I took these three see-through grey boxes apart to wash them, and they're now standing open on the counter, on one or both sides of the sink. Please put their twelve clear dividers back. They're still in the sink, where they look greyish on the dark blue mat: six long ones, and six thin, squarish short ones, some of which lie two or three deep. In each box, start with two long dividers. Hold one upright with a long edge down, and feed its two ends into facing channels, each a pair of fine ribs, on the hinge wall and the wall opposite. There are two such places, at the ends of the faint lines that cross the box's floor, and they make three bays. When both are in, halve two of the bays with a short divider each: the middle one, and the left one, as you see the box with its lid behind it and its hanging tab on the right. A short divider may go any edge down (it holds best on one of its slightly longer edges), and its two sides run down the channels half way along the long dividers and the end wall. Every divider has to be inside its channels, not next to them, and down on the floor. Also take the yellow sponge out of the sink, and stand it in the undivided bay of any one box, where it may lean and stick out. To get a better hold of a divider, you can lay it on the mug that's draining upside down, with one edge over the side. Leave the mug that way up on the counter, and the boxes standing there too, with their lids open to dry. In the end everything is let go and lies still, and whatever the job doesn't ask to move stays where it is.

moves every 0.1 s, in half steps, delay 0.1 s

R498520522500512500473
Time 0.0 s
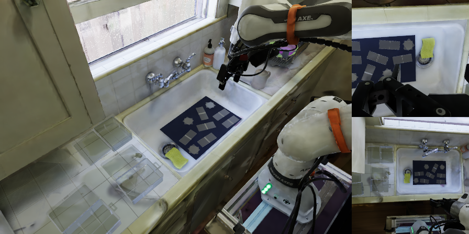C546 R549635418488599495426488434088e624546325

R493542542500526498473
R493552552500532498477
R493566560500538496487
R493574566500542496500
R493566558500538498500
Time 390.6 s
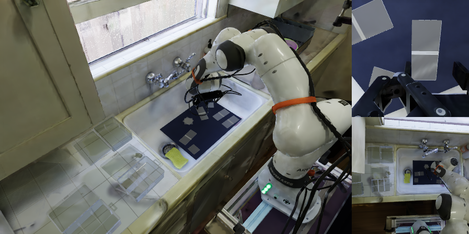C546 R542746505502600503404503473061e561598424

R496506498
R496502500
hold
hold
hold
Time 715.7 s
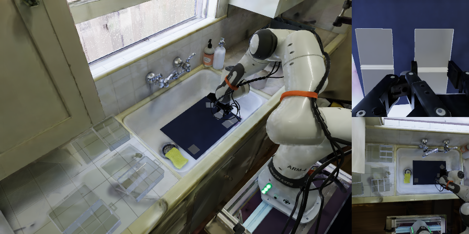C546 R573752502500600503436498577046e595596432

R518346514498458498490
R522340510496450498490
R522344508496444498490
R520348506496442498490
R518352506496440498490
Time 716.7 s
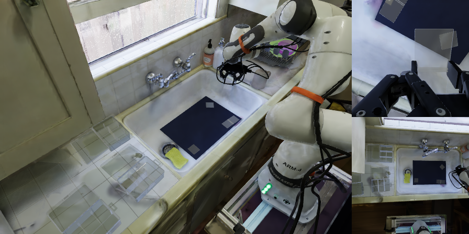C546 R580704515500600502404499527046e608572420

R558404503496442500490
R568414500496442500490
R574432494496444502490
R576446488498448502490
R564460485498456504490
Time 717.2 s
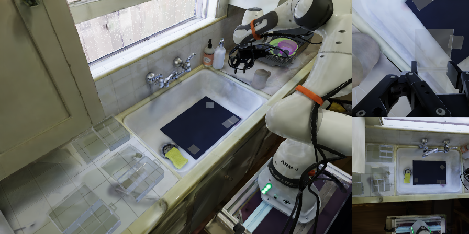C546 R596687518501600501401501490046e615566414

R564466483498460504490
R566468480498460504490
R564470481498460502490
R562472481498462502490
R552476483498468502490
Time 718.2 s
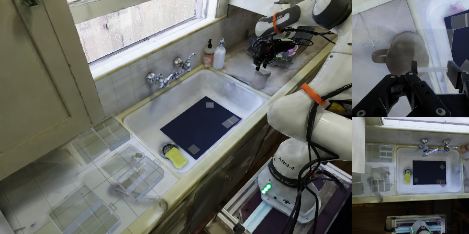C546 R621681516501600500410501455046e624564408

R498506498500492502490
R498512500500494502490
R502516502500494502490
R504520504500494502490
R504518506500494502490
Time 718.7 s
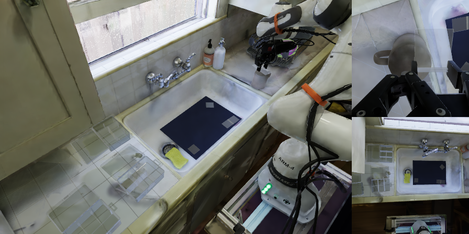C546 R622682516501600499411500454046e625564408

R502512508
R498508508
R496504506
R496502506
R494502504
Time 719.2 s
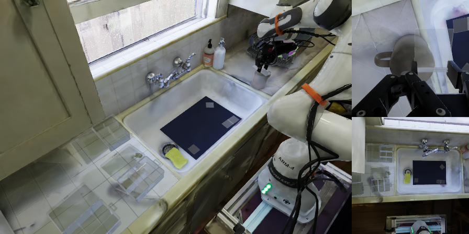C546 R623683516500600499412500453046e626565409

R494502504
R494504504
R494502504
R496502504
R498500504
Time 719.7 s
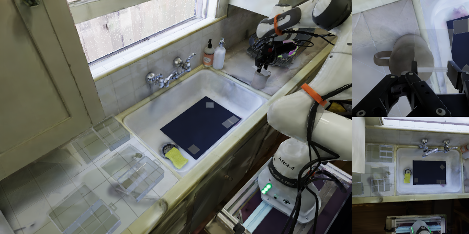C546 R622684516501600499412500452046e625565409

hold
hold
hold
hold
hold
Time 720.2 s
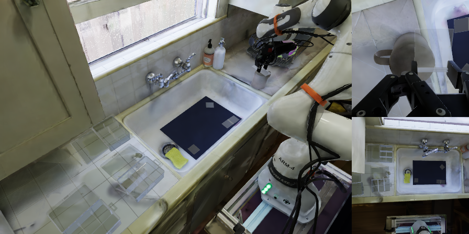C546 R622684517500600499412500452046e625565410

hold
R498508502
R498516504
R498520506
R498524508
R500524510
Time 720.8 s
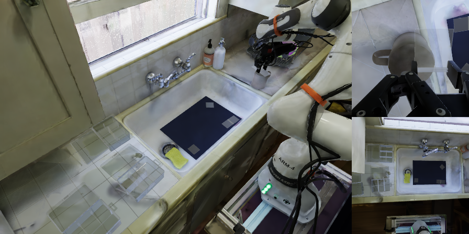C546 R622686517500600499412499452046e625566410

R502522510
R502520508
R504520506
R504516506
R504510506
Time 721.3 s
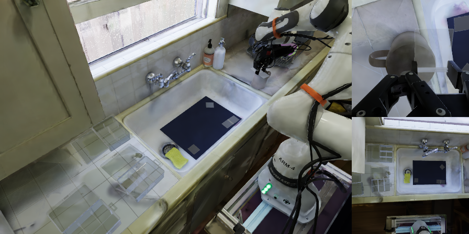C546 R621689517499600499412499452046e625568412

R504506506
R504504504
R504502504
R506504504
R506504504
R504504502
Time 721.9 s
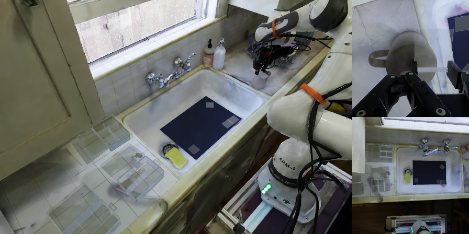C546 R622689518499600499413499452046e626569412

hold
hold
hold
hold
hold
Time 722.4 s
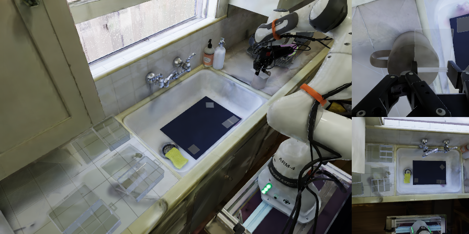C546 R622690518500600499413500451046e626569412

hold
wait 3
R500502498
hold
hold
R500502498500500500515
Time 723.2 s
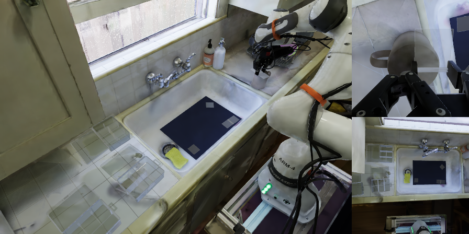C546 R622690518500600499412500452046e626569412

R500502498500500500515
R500502498500500500515
R500502498500500500509
hold
hold
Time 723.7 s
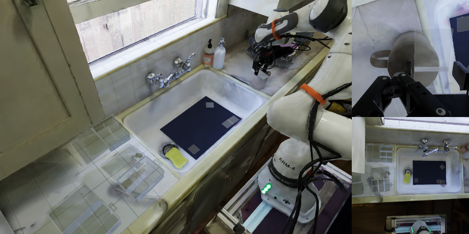C546 R622690518500600500412500452061e625568412

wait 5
R498482498
R498466498
R488448494
R478432488
R466434481504500492500
R459442471506500484500
R455462465513502470500
R453478467517500460500
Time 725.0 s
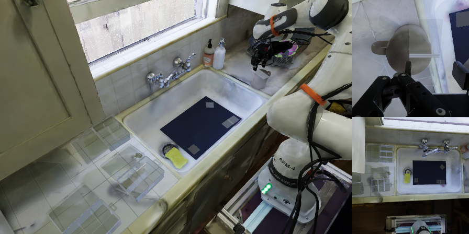C546 R617682519506600505413508452061e621564410

R455488469521500454500
R457492469523500453500
R463490473525502453500
R467486475525502453500
R472486479527502455500
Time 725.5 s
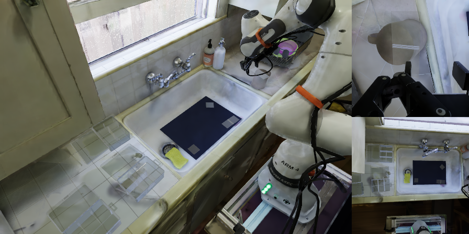C546 R607683516535592519420540455061e608559408

R476488483527502455500
R484492484525502453475
R492494486525504451475
R498496490525504451479
R502502496525504451490
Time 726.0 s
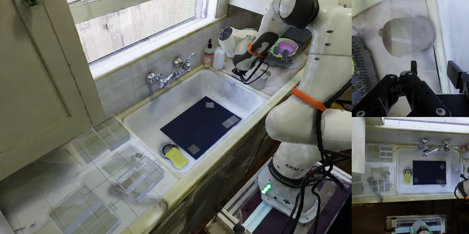C546 R602684514558574534436567464037e596559410

R508510500525504451500
R512516504527504451500
R512520506525504453500
R512520510525504453500
R512514516523504459500
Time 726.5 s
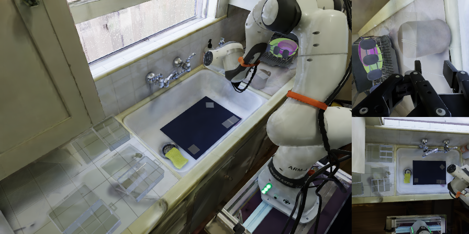C546 R603686513575550542456586475037e588564414

R512510520521502462500
R512504520517502468500
R514500520515504474500
R514496518512504478500
R514494518510504480500
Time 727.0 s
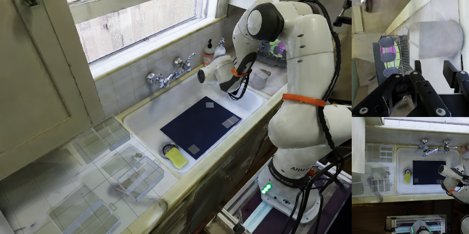C546 R604689514583530547474595485037e581572419

R516494518508502482500
R518494518508502484500
R522494518506502488500
R524496519504502490500
R520496516502502492500
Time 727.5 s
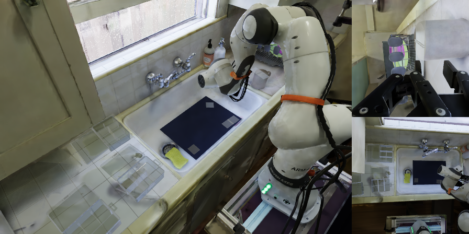C546 R608689517585522549481598490037e579576421

R518494514502502494500
R518496514
R516496514
R518498514
R520500516
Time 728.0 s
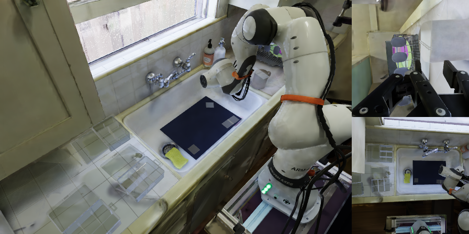C546 R610688518585519549483598491037e579576422

R518502514
R514504512
R510506510
R506506508
R504506506
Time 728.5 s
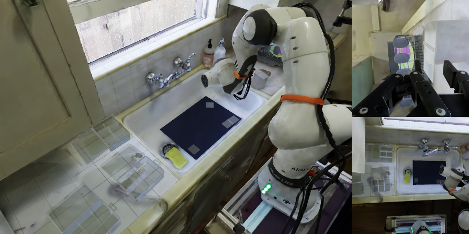C546 R612687519585518549484598492037e580577422

R502506504
R500504502
hold
hold
R498496500
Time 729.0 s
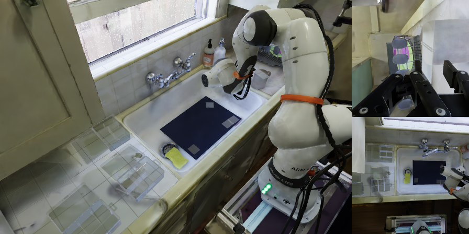C546 R613688520585519548483598492037e580578423

R498496498
R500496498
R500496498
R502496498
R506496500
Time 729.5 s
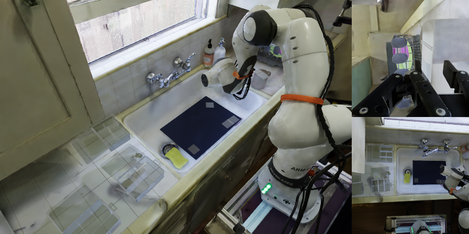C546 R612688520585519548483598491037e581578423

R510496502
R514494506
R518494508
R518494510
R518496512
R512498510
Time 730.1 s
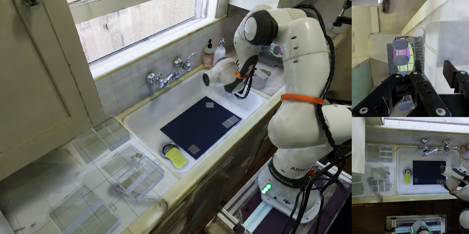C546 R615687521586519548484598491037e582578423

R506500508
R502500506
R500500504
hold
hold
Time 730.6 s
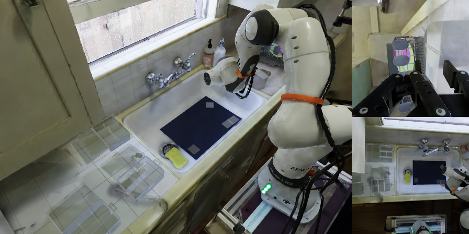C546 R616688522586519548483598491037e582578423

hold
hold
R496498500
hold
hold
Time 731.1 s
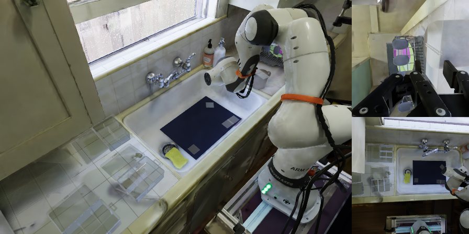C546 R616687522585519548483598491037e582578423

hold
hold
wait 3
R500500498500500500463
R500500498500500500463
R500500498500500500467
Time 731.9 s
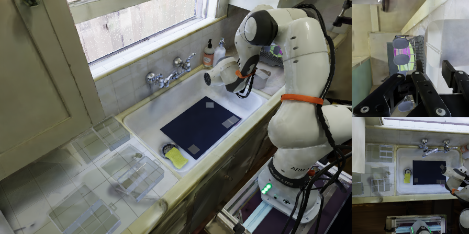C546 R616687522585519549484598491028e582578423

R500500498500500500477
R500500498500500500488
hold
hold
hold
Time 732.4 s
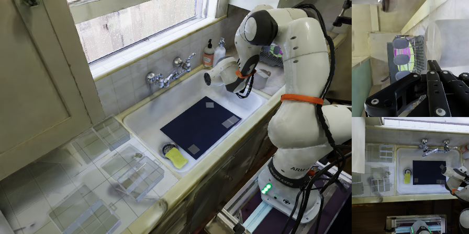C546 R616687522585519549484598491001e582577423

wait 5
R490480490
R482460482498502502499
R463452461496502506499
R449448439494504508499
R455458441494502506499
R452470431492502508499
R452480423492504508499
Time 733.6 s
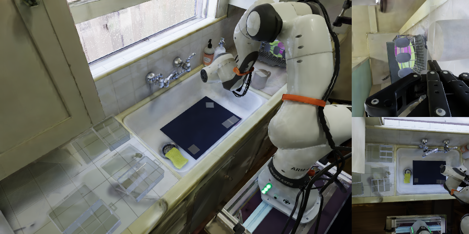C546 R608681516584523548479597490001e580571418

R448488415490504510499
R462488433492504508499
R460486433494504508499
R458486429494504510499
R450488421494504512499
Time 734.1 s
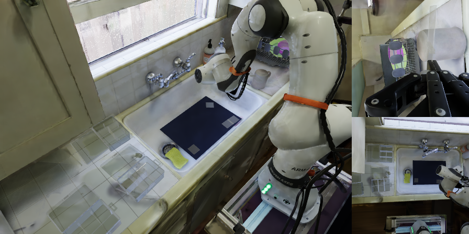C546 R599681505584530546474595485001e579564413

R459488435496504508499
R456486433496504510499
R456488429496504512499
R448490421496504514499
R459488437496504510499
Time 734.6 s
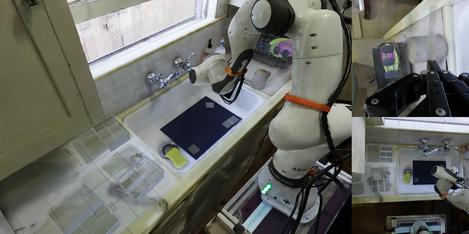C546 R590681493582537543468593481001e577560408

R456488433498504512499
R454490431498504512499
R448492423496504514499
R457490439498504512499
R455490435498504512499
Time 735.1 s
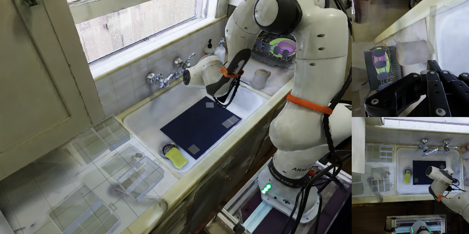C546 R581681481580543541462590478001e576555402

R454490433498504514499
R446492423496504516499
R457490439498504512499
R453488437498504512499
R451488435498504514499
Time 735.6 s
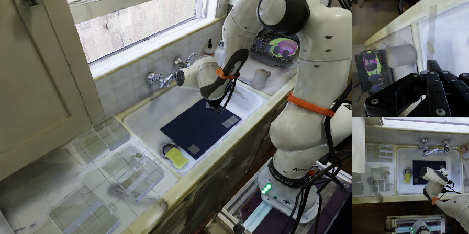C546 R572681470578550539456587476001e575552397

R444490425496506516499
R457490441498504512499
R455488439498504512499
R451490435498504512499
R444492425498506514499
